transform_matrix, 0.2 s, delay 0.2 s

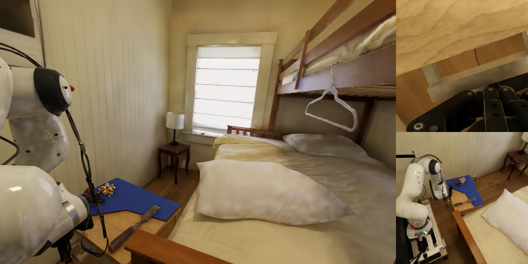R 289 349 -143, 8 1 -100, -40 -92 -4, 0. Camera 15 -280 538, 90 37 -24, 39 -92 7
matrix: 0.913 -0.400 0.076 0.289 -0.402 -0.916 0.006 0.349 0.067 -0.036 -0.997 -0.143; gripper: 0.000

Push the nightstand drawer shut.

matrix: 0.901 -0.404 0.159 0.280 -0.407 -0.913 -0.015 0.351 0.151 -0.051 -0.987 -0.136; gripper: 0.048
